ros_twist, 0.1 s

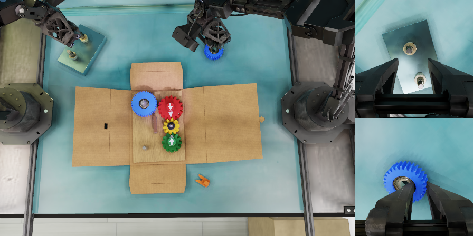R 240 -143 25, -16 -16 -97, 72 66 -23, 14. L 235 281 127, 25 -22 -94, -70 -71 -2, 41. Camera -160 -29 823, 18 0 -98, 0 -100 0

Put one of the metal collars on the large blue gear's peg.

right_twist: {linear: {x: 0.000, y: 0.000, z: 0.000}, angular: {x: 0.00, y: 0.00, z: 0.00}}
right_gripper: {position: 0.000}
left_twist: {linear: {x: 0.004, y: -0.007, z: -0.027}, angular: {x: 0.00, y: 0.00, z: 0.00}}
left_gripper: {position: 0.042}
